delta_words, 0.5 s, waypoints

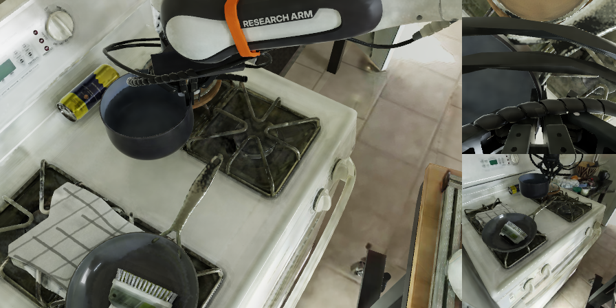R -78 632 541, -2 100 -2, 97 3 22, 5. Camera 785, 0 84 55, 100 0 0

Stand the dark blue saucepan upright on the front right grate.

R right 151 down 6 away 35 tipaway 1 ccw 6 tipleft 1 close 5
